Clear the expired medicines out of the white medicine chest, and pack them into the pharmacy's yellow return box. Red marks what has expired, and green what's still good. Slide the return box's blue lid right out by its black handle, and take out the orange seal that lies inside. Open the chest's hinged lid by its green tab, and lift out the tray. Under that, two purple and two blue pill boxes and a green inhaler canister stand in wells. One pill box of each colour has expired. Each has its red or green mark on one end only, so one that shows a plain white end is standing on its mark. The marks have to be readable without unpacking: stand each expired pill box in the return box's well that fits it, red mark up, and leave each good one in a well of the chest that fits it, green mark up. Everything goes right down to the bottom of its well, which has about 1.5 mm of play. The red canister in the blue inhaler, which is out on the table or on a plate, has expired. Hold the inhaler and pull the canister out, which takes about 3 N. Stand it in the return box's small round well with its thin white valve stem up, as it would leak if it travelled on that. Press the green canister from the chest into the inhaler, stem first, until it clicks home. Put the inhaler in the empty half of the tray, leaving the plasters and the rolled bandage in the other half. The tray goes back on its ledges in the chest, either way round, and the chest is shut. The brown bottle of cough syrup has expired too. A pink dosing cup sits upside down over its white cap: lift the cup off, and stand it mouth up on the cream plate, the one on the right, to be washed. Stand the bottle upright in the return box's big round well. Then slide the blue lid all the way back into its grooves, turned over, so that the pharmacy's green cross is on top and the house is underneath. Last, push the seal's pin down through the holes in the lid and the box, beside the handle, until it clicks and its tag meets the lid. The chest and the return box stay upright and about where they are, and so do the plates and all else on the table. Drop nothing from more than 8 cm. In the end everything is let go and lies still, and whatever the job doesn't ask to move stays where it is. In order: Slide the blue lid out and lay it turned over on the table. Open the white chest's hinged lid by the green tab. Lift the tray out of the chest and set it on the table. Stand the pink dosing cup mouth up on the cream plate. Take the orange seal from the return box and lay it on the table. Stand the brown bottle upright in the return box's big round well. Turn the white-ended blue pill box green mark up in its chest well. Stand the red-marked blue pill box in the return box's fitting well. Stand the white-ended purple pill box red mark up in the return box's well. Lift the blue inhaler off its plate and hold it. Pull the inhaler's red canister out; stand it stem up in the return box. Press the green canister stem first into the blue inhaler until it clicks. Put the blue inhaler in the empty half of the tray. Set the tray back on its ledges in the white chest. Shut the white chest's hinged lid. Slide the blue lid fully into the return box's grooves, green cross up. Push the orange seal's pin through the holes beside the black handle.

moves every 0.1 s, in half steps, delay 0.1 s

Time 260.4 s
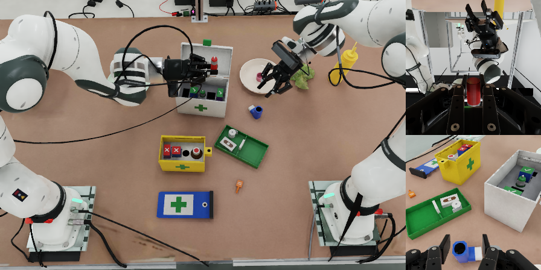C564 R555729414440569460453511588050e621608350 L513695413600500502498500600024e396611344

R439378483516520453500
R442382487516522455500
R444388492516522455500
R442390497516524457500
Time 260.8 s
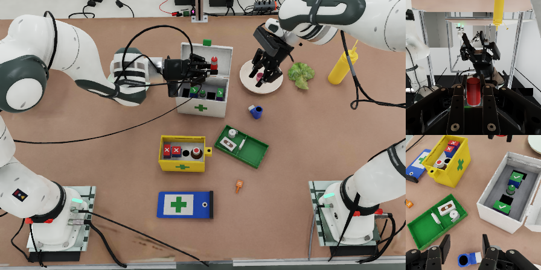C564 R544707411460588474469514594050e622601333 L513695413600500502498500600024e396611344

R438388505516524457500
R433386511516524459500
R432386509516524459500
R432386509516524459500
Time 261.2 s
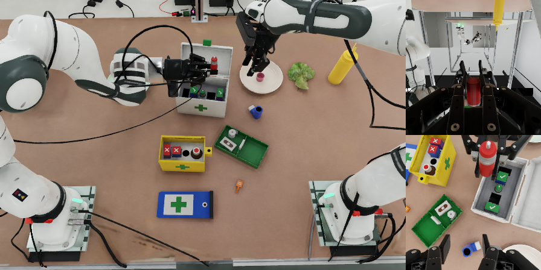C564 R535691412476596487483509598050e622599327 L513695413600500502498500600024e396611344

R432386509516524459500
R425408511512520464500
R417432516507516470500
R417474520501510480500
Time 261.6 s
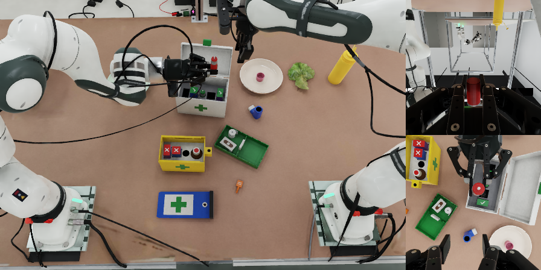C564 R526672410494600501496499600050e618600328 L513695413600500502498500600024e395611344

R423504523497506488500
R435520521494502492500
R457520518494500494500
R466516510494500494500
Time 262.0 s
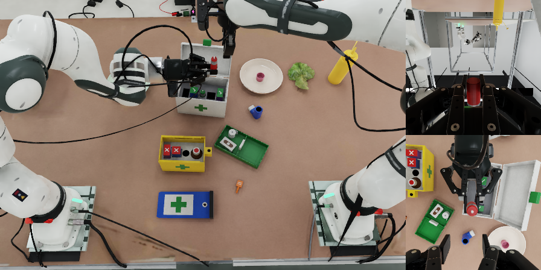C564 R516672412498600502499498600050e611603334 L513695413600500502498500600024e395611344

R472512507494500494500
R472510503496498496500
R472510503496498496500
R474514503496498496500
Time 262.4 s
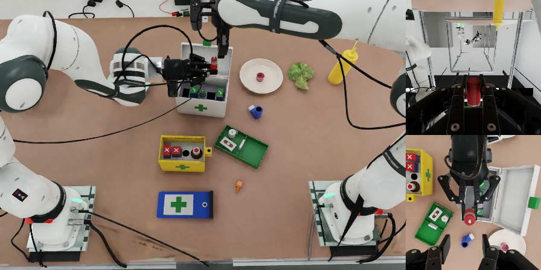C564 R513673412498600502499498600050e608605337 L513695413600500502498500600024e395611344

R476514503494498496500
R476516503494498496500
R480514503494498496500
R486514503494498496500
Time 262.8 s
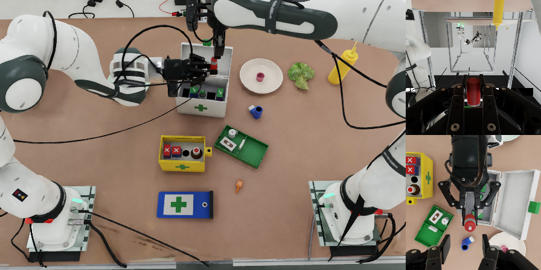C564 R510673412498600502499498600050e607606338 L513695413600500502498500600024e395611344

R490512504496498494500
R494510504496498494500
R494510502496498496500
R494510502494498496500
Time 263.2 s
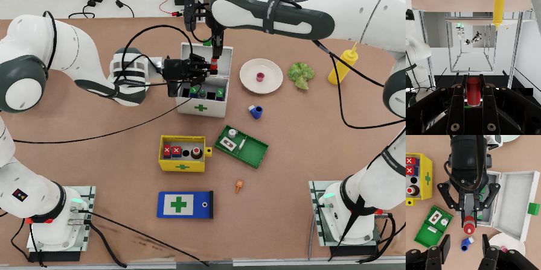C564 R510673412499600502499498600050e606606339 L513695413600500502498500600024e395611344

R494510502
R494508504
R496504504
hold
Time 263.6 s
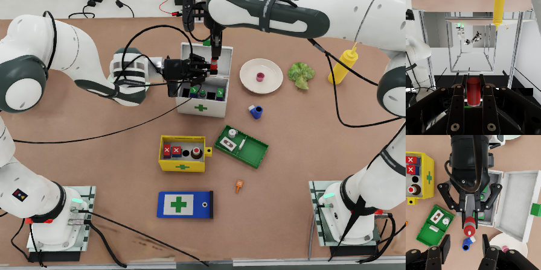C564 R509675413500600499499501600050e604607341 L513695413600500502498500600024e395611344

hold
R504496496
R504498496
R504498496
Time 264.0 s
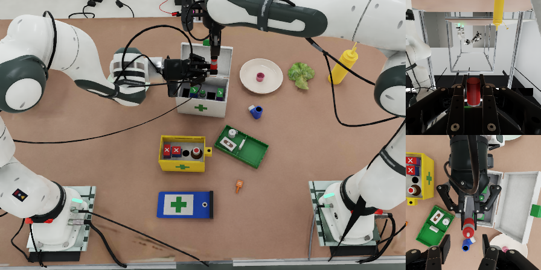C564 R508675413500600499498501600050e604608342 L513695413600500502498500600024e395611344

R506498498
R506498498
R506498498
R506498498
R508518498
R510538500498500500500
R510556500
R508564504
R504564506
R502560506
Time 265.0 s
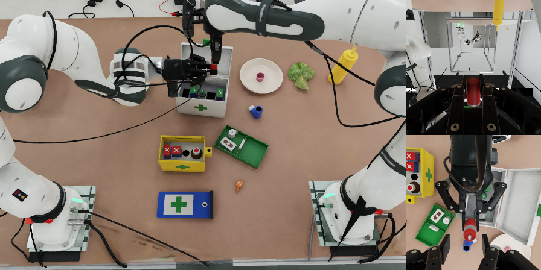C564 R510683412502600498498502600050e604608342 L513695413600500502498500600024e395611344

R500542506
R500524506
R498512506
R498506508502502506500
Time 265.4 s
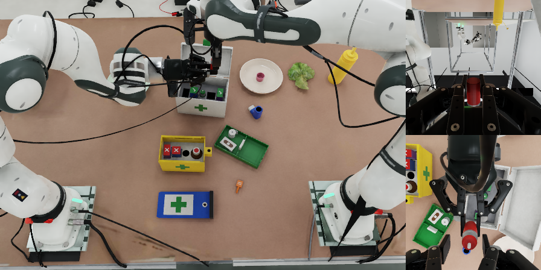C564 R510686412502600498498502600050e604608342 L513695413600500502498500600024e395611344

R498506508502502506460
R500506508502502506460
R502506504500502504460
R502504498500500502468
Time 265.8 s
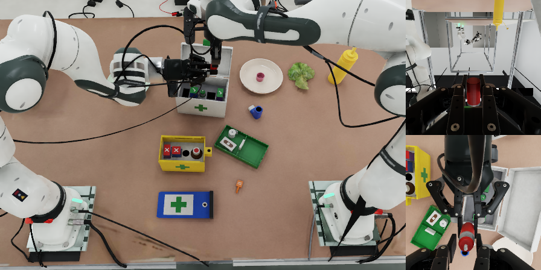C564 R510687413501600499498501600023e604608342 L513695413600500502498500600024e395611344

R502502496498500502477
R500502496498500502477
R500502498498500502477
hold
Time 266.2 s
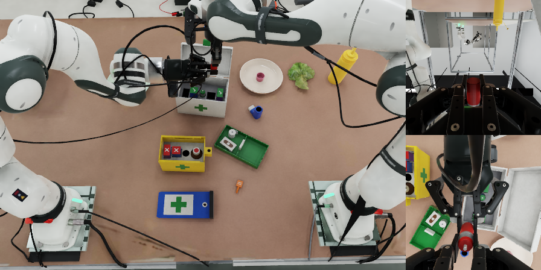C564 R510687413500600499498501600023e605607341 L513695412600500502498500600024e396611344

hold
hold
hold
L500498500500500500527
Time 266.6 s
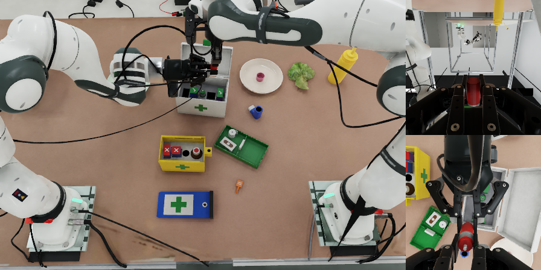C564 R510687413499600499498501600023e605607341 L513695412600500502498500600024e395611344

L500498500500500500527
L500498500500500500527
L500498500500500500518
R496494500
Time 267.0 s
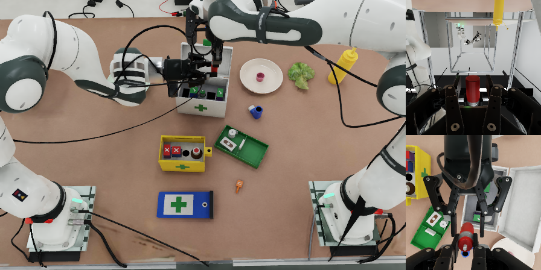C564 R510688413500600498498502600023e605607341 L513695412600500502498500600050e395611343

R494492500
R494492500
R494492500
R494494500
R494494500
R494496500
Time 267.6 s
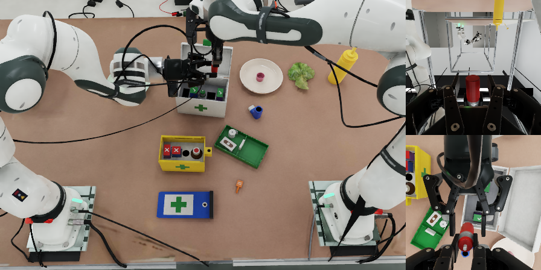C564 R510687413499600498498502600023e605607341 L513695412600500502498500600050e395611343

R496498500
L474500501
L448500500
L420500498
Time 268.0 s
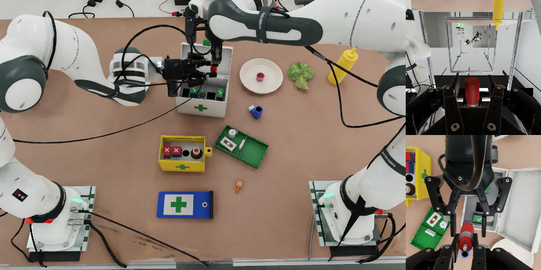C564 R510687413499600499498501600023e605607341 L510695414600500503497500600050e394610343

L400500492
L391500483
L389500479500506506500
L391498477497508512500
